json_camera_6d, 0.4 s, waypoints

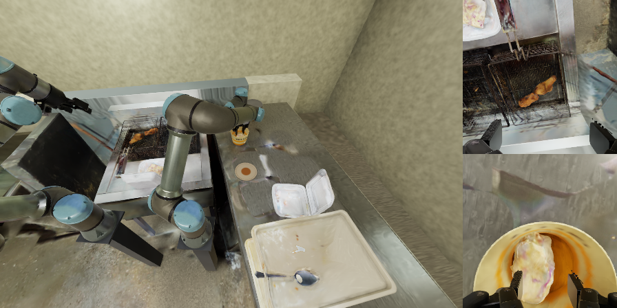R 60 -155 1232, 0 68 74, -92 29 -27, 49. L -704 -199 802, 2 21 98, -100 -4 2, 87. Camera 898, 0 -67 -74
{"right": {"position": [0.060, -0.155, 1.232], "rotation": [0.398, 0.676, -0.619, -0.917, 0.293, -0.270], "gripper": 0.049}, "left": {"position": [-0.704, -0.199, 0.802], "rotation": [-0.040, 0.977, -0.210, -0.999, -0.035, 0.024], "gripper": 0.087}}

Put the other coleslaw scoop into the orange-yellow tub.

{"right": {"position": [0.047, -0.180, 1.196], "rotation": [0.469, 0.656, -0.592, -0.883, 0.349, -0.314], "gripper": 0.087}, "left": {"position": [-0.704, -0.199, 0.802], "rotation": [-0.040, 0.977, -0.210, -0.999, -0.035, 0.024], "gripper": 0.087}}
